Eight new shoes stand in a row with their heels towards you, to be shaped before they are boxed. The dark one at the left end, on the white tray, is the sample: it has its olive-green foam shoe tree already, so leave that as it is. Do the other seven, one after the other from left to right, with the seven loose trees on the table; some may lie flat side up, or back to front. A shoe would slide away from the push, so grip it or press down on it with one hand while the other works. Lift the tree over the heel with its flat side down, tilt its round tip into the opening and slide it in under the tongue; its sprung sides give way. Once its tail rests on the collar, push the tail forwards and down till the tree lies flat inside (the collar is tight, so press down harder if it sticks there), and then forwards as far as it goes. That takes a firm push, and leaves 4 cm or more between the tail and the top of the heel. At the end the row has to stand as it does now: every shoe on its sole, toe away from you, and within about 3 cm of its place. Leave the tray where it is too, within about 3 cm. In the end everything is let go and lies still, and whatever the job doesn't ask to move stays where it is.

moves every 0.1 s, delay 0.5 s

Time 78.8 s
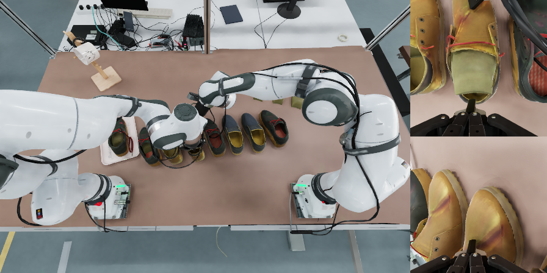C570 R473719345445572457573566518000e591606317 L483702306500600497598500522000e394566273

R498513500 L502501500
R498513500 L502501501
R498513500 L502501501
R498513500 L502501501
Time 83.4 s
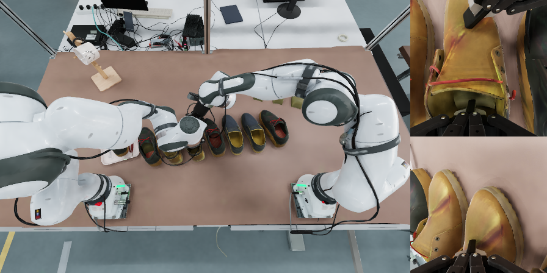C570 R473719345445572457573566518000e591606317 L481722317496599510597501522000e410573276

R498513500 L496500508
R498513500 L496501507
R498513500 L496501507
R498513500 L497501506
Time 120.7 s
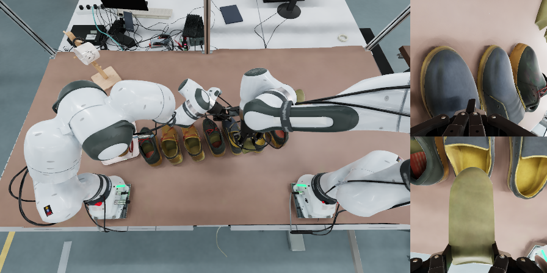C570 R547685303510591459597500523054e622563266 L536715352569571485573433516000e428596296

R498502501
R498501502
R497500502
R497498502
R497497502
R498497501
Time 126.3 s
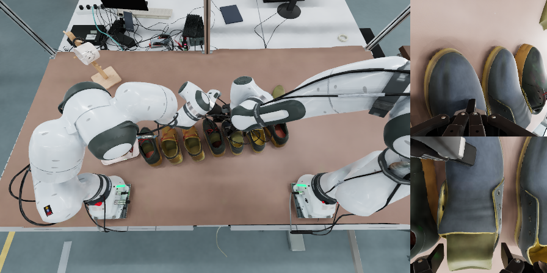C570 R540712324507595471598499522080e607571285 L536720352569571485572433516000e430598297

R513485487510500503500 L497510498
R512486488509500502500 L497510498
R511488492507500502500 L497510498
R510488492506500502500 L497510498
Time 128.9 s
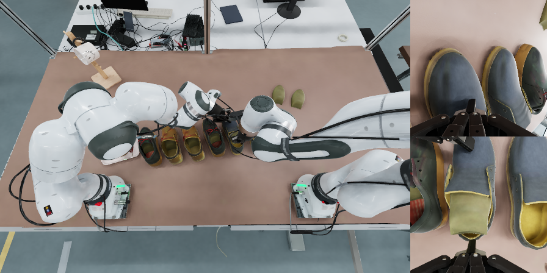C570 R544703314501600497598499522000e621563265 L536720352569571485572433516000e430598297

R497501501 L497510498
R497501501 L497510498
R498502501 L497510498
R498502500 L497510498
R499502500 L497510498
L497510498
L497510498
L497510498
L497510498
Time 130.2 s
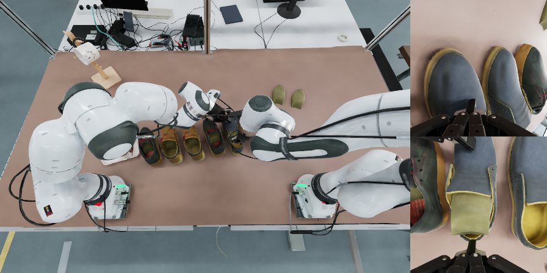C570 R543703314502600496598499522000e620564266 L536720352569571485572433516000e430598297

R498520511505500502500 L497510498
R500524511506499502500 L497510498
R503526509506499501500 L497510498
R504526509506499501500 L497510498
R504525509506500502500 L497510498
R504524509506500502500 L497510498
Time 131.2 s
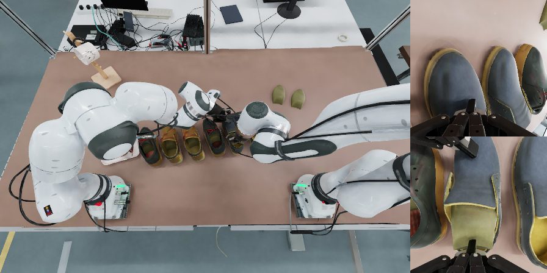C570 R541711318500600503598499522000e615565271 L536720352569571485572433516000e430598297

R504525504502499503500 L497510498
R503523501501500503500 L497510498
R501517499502499503500 L497510498
R500512498502499502500 L497510498
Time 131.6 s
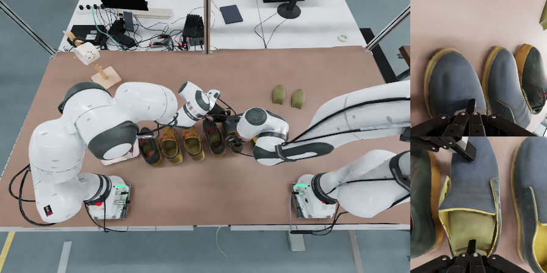C570 R542715320501600509598497521000e613566274 L536720352569571485572433516000e430598297

R499510497503499502500 L497510498
R498507502503499503500 L497510498
R497507507503499503500 L497510498
R496505512502499503500 L497510498
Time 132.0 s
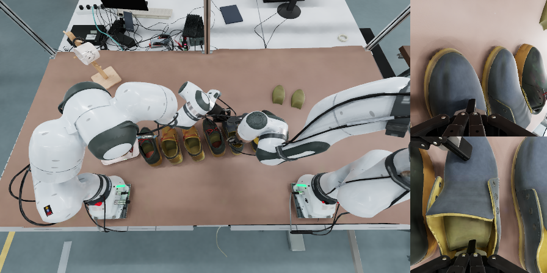C570 R543721321499599512598498521000e610568278 L536720352569571485572433516000e430598297

R496504517503499503500 L497510498
R494502520503499503500 L497510498
R493500521503499503500 L497510498
R492500518502499503500 L497510498
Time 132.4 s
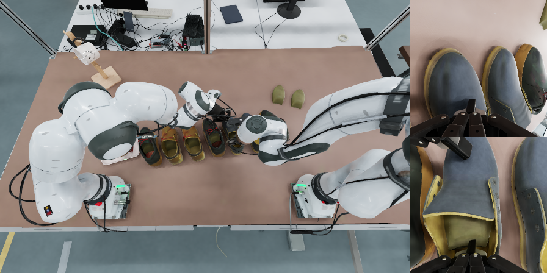C570 R543722321499599515598497521000e609569279 L536720352569571485572433516000e430598297

R492499515502499503500 L497510498
R492499513502499503500 L497510498
R493499513502499503500 L497510498
R494499510 L497510498
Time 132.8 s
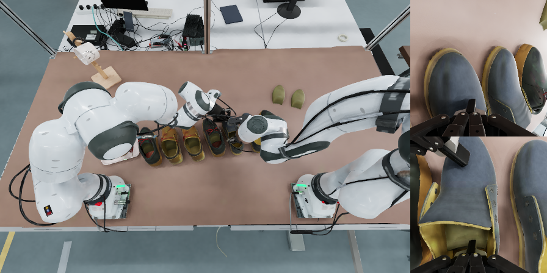C570 R543722325499598518598498521000e608569280 L536720352569571485572433516000e430598297

R494499509 L497510498
R495499508 L497510498
R495499506 L497510498
R496499505 L497510498
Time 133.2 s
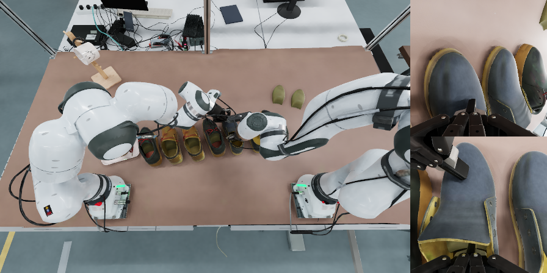C570 R542722328498598519598498521000e608570281 L536720352569571485572433516000e430598297

R496500504 L497510498
R497500504 L497510498
R497500504 L497510498
R497500504 L497510498
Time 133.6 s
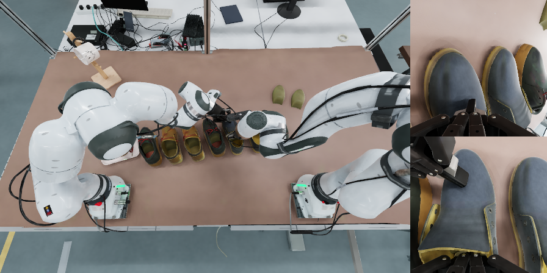C570 R542722331498598520598498520000e608570282 L536720352569571485572433516000e430598297

R497500503 L497510498
R498500503 L497510498
R499500502 L497510498
L497510498
L497510498
L497510498
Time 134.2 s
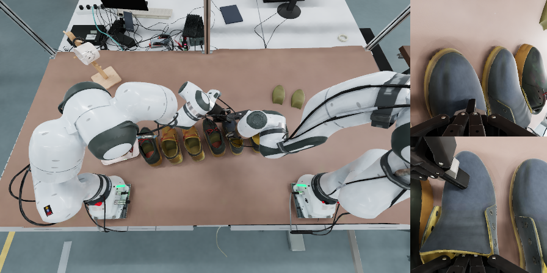C570 R541721331497598520598499520000e608570282 L536720352569571485572433516000e430598297

L497510498
R500500498 L497510498
R500499495 L497510498
R500495490499500499500 L497510498
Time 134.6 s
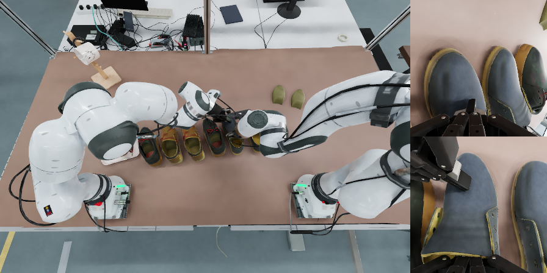C570 R541721332496598521598500521000e608570282 L536720352569571485572433516000e430598297

R501490484498500499500 L497510498
R501481483495500498500 L497510498
R503472483493501498500 L497510498
R505462484493501497500 L497510498
R508456485493501497500 L497510498
R514443488490501496500 L497510498
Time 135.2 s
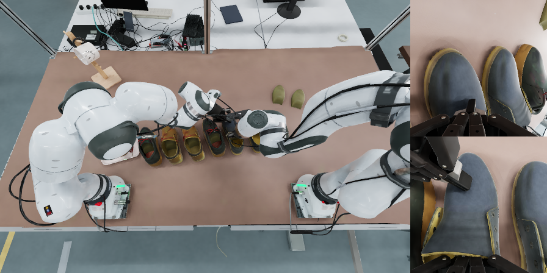C570 R541721332495598520597500522000e608570282 L536720352569571485572433516000e430598297

R519431490487501495500 L497510498
R530434502489501496500 L497507498
R537441512492501498500 L497504498
R550464524495501500500 L496493499
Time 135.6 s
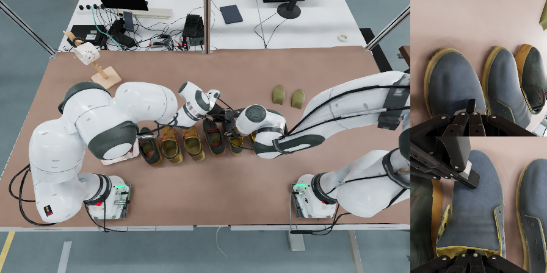C570 R539718330496599514597501523000e609569281 L536720352569571485572433516000e430598297

R559484530496502500500 L496482500
R563502534497503501540 L506465502500502501500
R565513534497505501540 L517447505500503501500
R561517533499508501540 L535439508500507501500
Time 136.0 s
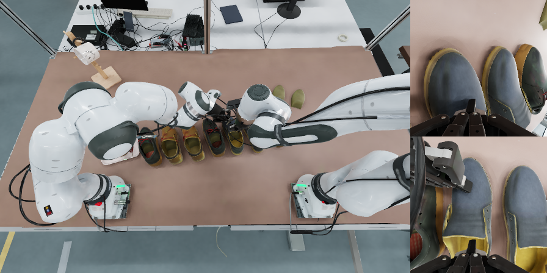C570 R543701333500600504597499523000e617565272 L536720352569571485572433516000e430598297

R556520533501511501540 L548440510499510501500
R554522536502513501540 L548456510499510502500
R554523538503513500540 L544473511500508502500
R554522539504513500540 L529492509501505503500
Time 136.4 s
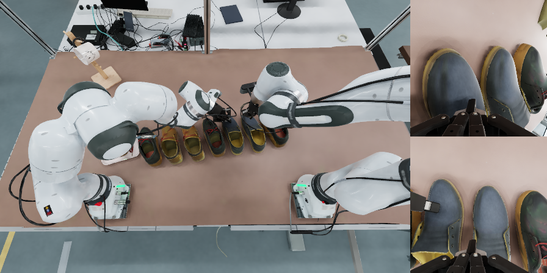C570 R558695347501600503597498522000e623564270 L536719352569571485572433515000e430598297

R552521540504513500528 L517501507501502503500
R550520543504514500516 L507502505500501504500
R550519546504514500500 L502498503500500504500
R549522548504514500500 L500493503500500504500
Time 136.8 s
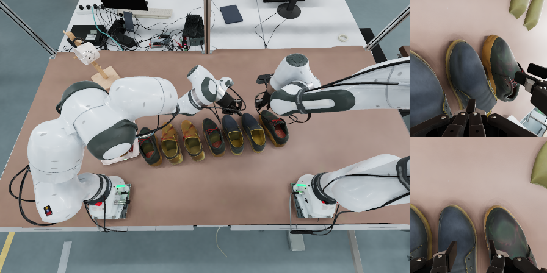C570 R580700364501600506599499510054e625564275 L549700354569569477572431508000e430598297

R548525548504514500500 L499491503500499503500
R539534541503512500500 L499492502
R530542533502510500500 L498495500
R517542522501506501500 L498498498
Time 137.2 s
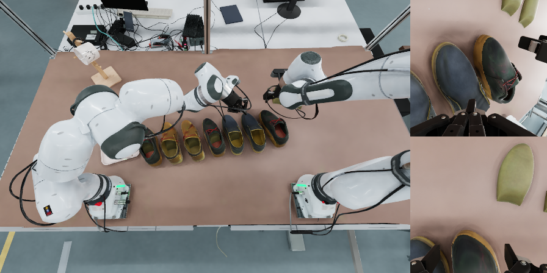C570 R599706378502599512600499496088e625567284 L555701355568569475572431506000e433604299

R507539514500504501500 L497498497
R499524506499503502500 L498498498
R493510501499502502500 L497498498
R489499498499502503500 L497499499
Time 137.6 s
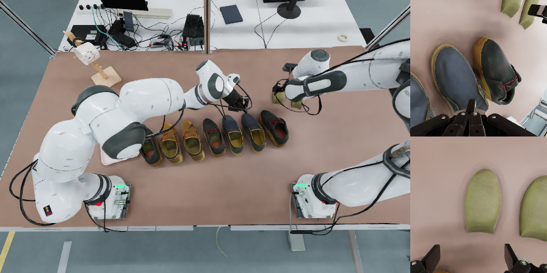C570 R616714393504598517598499482088e625572296 L556700357567571476574433506000e433605299

R488494496499502503500 L497500498
R489493494499502503500 L497501498
R489494493499501503500 L497501498
R491494493
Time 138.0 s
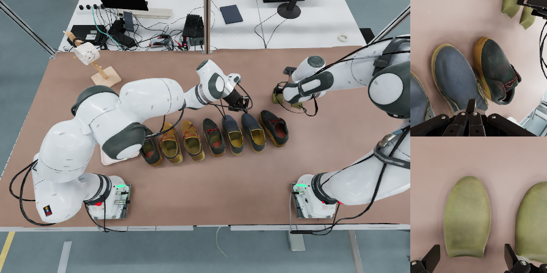C570 R622726398506598518598497479088e624578307 L556700356566571476574433506000e433604299

R494494493
R497494493
R500495494
R500496494
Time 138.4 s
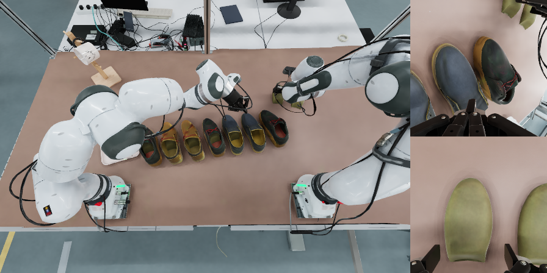C570 R621726399505598518598498478088e624579308 L555700356566571476574433506000e433604299

R501498494
R501500495
R500501497
hold
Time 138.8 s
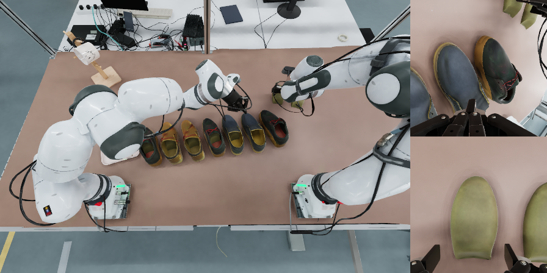C570 R619726399504598517598500478088e624579308 L555700356566571476574433507000e433603299

hold
hold
hold
hold
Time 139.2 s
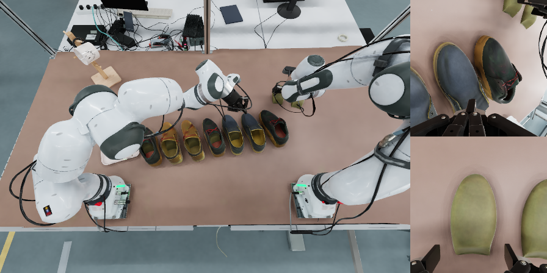C570 R619725397504599517598500478088e624578306 L555699356566571476574433507000e433603298

hold
R500501502
R501501502
R501501502
R501501502
R501501502
R501501501
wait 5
R500506501
R500511502500501500500
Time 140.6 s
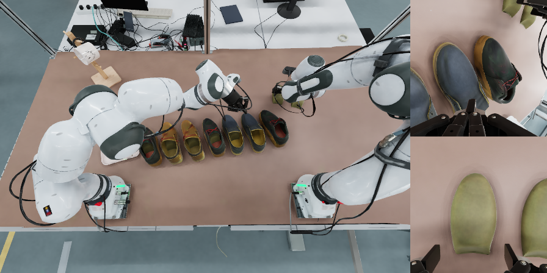C570 R619725397504598517598500478088e624578306 L555699356566571476574433506000e433603298

R500520503
R500529504500502499500
R500531505
R499529506
R499520508
R499512509
R498506509
R498503508
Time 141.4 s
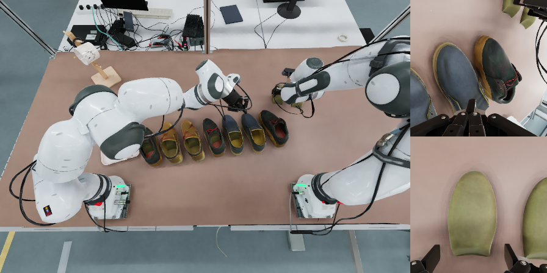C570 R620728397504598517598500478088e623580308 L555699356566571476574433506000e433603298

R498502507
R499503505
R499504503499501500460
R499504501499501500460
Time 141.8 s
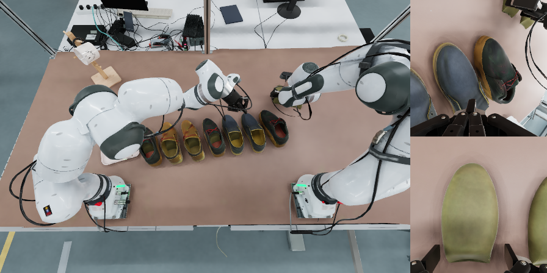C570 R620734397505598517598499478088e622583312 L555699356566571476574433506000e433603298

R500502499499501500460
R500501498499500500460
R500501496498500500460
R501502494498500500460
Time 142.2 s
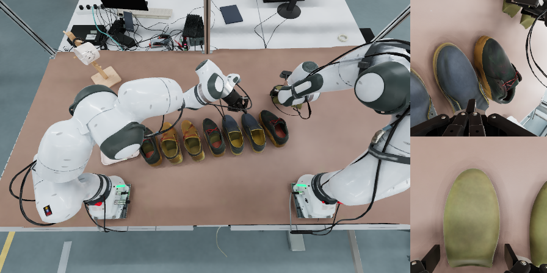C570 R620734399505598518597500477088e622583312 L555700356566571476574433506000e433603299

R501501495498500500460
R501501495499500500460
R501501495
R501501495
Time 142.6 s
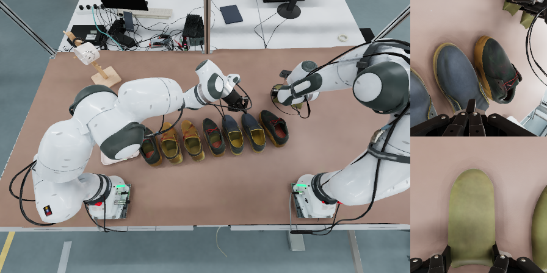C570 R619734400505598518597500476054e622584313 L555700356566571476574433506000e433603299

R501501495
R501501495
R501495494
R501489494
R499470486498499500490
R498451479496498500490
R492433465493495500490
R487421453492492500490
R483416440490488500490
R480418432489486500490
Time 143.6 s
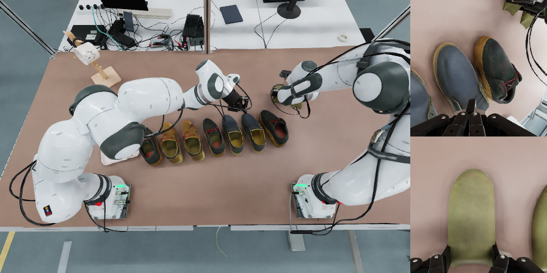C570 R619734400505598517597499476054e622583312 L555700356566571476574433506000e433603299

R479423429488485500490
R479428429488485500490
R476441426488485500490
R473451422488485500490
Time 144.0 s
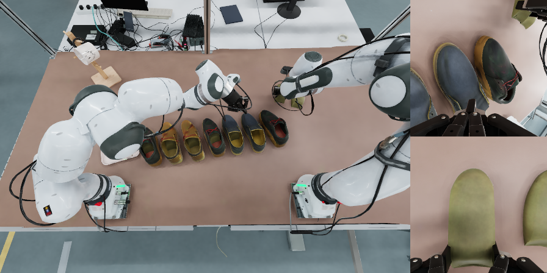C570 R617723395504599509597498477054e623577305 L555700356566571476574433506000e433603299

R469465419488485501490 L506504500
R467473418488485501490 L511508500
R467478419488486501490 L523519499
R468480420489486502490 L533529498
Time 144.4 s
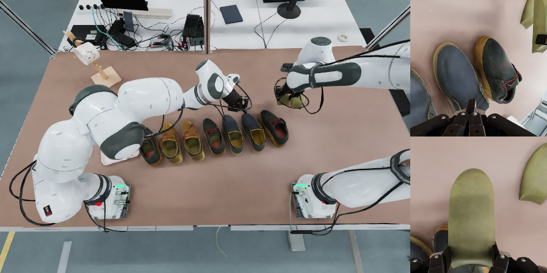C570 R609702376503600494599496489054e627567285 L555700356566571476574433506000e433603299

R468480421489487502490 L534535499
R469480422489487502490 L531538500
R473486423491488502490 L522532502
R475493425493490502490 L514525503
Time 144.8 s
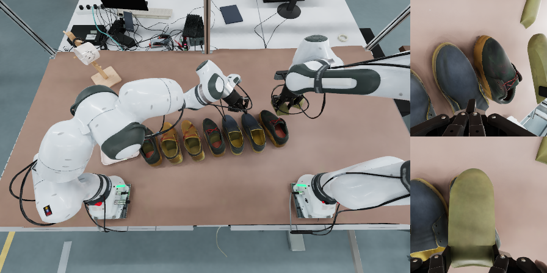C570 R598690353506598479600495503054e629563271 L555700356566571476574433506000e433604299

R485501440497493502490 L509514503
R493505454500496501490 L506506502
R501503474 L504500502
R504500488503501501490 L503498501
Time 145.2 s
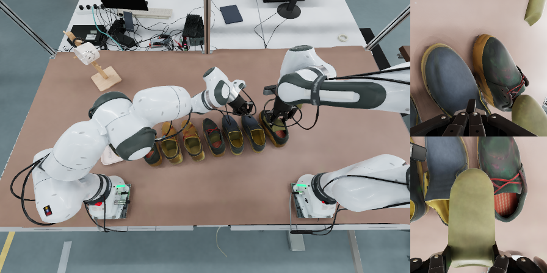C570 R584685327509592463598497518054e630562262 L563710354566571475574433504000e438615300

R504498498504501502490 L502498501
R503497501504501502490 L502499500
R503497501504501502490
R503497501504501502490
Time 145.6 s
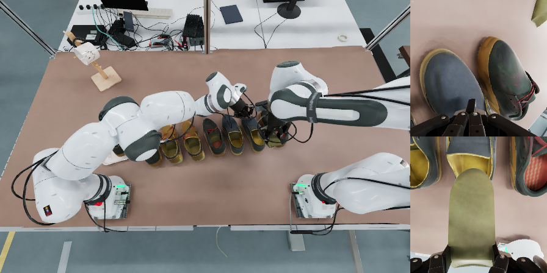C570 R577686308513589456597499526054e631562258 L566716354566571476574433504000e440621301

R503497501504501502490
R503497500503501502490
R502498500
hold
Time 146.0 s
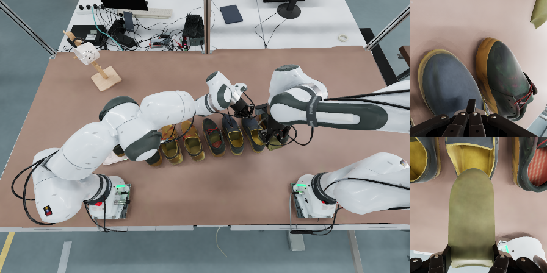C570 R577687306513589456596499526054e632562256 L566715355566571476574433505000e440621301

hold
R500501502
R499502502
R499502501
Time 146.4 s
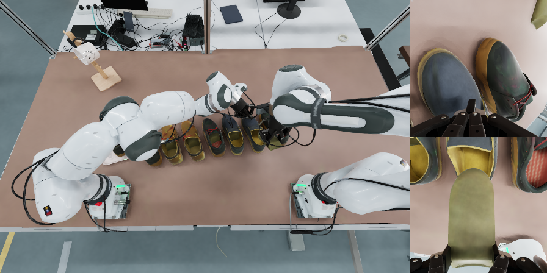C570 R577686306511590459597500526054e633562254 L566715355566571476574433507000e440621301

R498502501
R498502501
R498502501
R498502501
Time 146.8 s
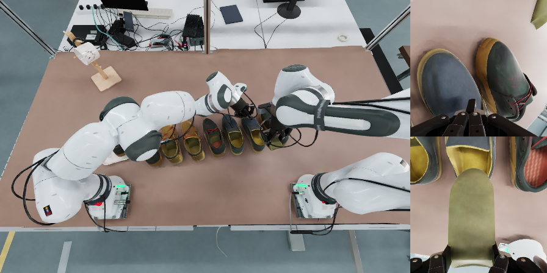C570 R578686306510591459597500525054e634562252 L566715355566571476574433507000e440622301

R498502502 L499502500
R497503503 L499504499
R497512504 L499506499
R496519504 L499508498
R497528504 L499508499
R498534503 L500508500
R499536506 L500507501
R499536509 L500506501
R497532516501499500490 L500506501
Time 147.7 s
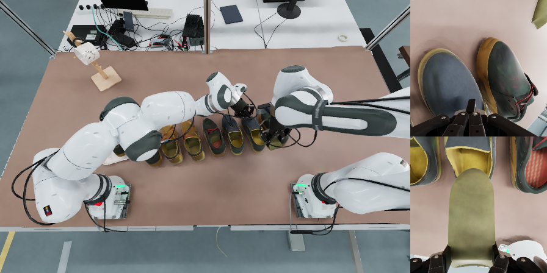C570 R578687307510591460597500525054e633562254 L566716354566571476574433507000e440622301

R496529521502499500490 L499506501
R494525525503499501490 L499507501
R493522529504498501490 L498508500
R493519533505497501490 L498510500
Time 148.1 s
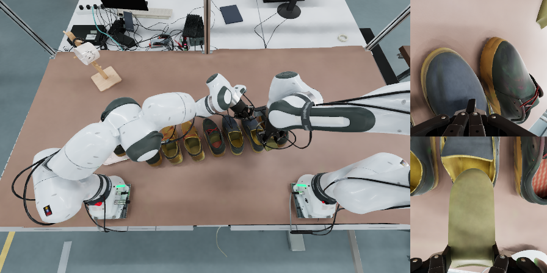C570 R577697309510591460597500524054e629562260 L566719354566571476574434507000e440623301

R493518536506497500490 L498511500
R495515533506497499490 L498511500
R497512529506497499490 L498511500
R499507520504497499490 L498511500
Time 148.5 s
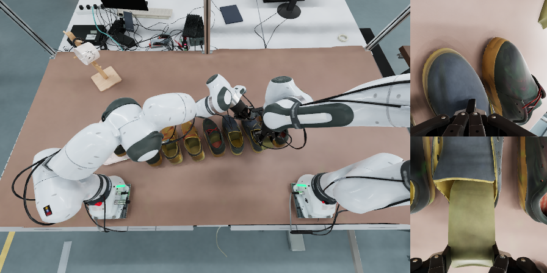C570 R575706313508592461597501523054e624563269 L566720354566571476575434507000e440623301

R502502514503497498490 L498511500
R503499510502497498526 L498511500
R504498508502497498526 L498511500
R504498507502497498526 L498511500
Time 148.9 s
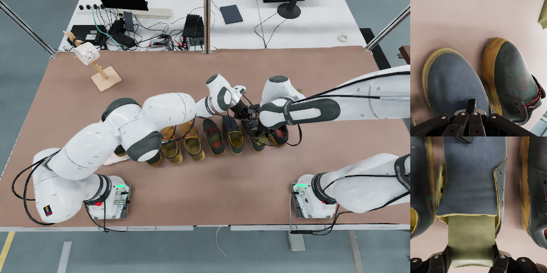C570 R573711322506594466597502523054e620565275 L566720354566571476575434507000e440623301

R505498507502497498521 L498510500
R503498506501498498508 L498511500
R502498504 L498511500
R502499502 L498510500
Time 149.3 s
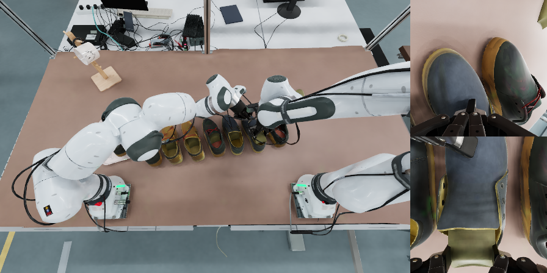C570 R572713324506594468597502523054e619566278 L566720354566571476574433507000e440623302

L498511500
R501500498 L498511500
R500500498 L498511500
L498511500
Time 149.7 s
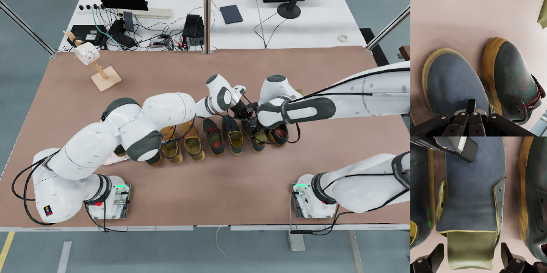C570 R572713326507595469597501525080e619566278 L566720354566571476574433507000e440623302

L498511500
R500497497502500500500 L498511500
R500493495504500501500 L498511500
R501485490508500502500 L498511500
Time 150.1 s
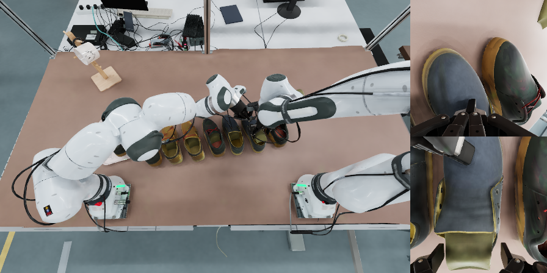C570 R573712326508595469597500525079e619566278 L566720354566571476574433507000e440623302

R503479486512500504500 L498511500
R505477484513500504500 L498511500
R509477480514500504500 L498511500
R511480479515500504500 L498510500
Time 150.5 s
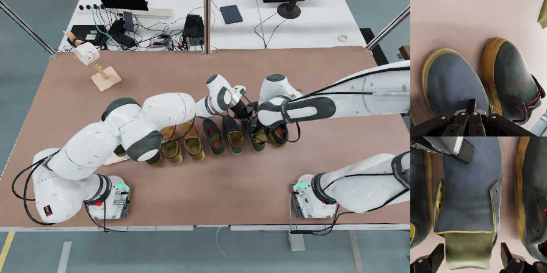C570 R573712326508595469597499525079e619566277 L566720354566571476574433507000e440623302

R511483480514500504500 L498511500
R512487482513500504500 L498511500
R511488484512500504500 L498511500
R510491488510500503500 L498511500
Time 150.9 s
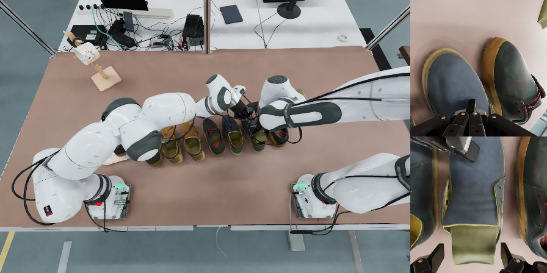C570 R571710325507596473597499524079e621565274 L566720354566571476574433507000e440623302

R509491489509500503500 L498510500
R508492489510500503500 L498510500
R508492490510500503500 L498511500
R508493491508500503460 L498511500
